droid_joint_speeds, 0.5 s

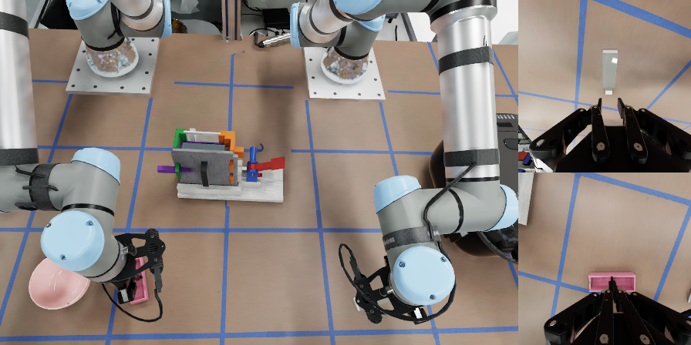R joints 93 -53 86 -123 -89 -102, 675 -209 38, 0 1 -100, 97 26 0, 4. L joints -86 -131 -76 -66 110 78, 714 383 70, -9 33 -94, -97 -25 0, 35. Camera 826 17 823, -47 7 -88, 2 100 7

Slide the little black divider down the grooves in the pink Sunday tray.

[0.00, 0.03, 0.01, -0.04, 0.00, 0.00, 1.00, 0.00, 0.00, 0.00, 0.00, 0.00, 0.00, 0.60]
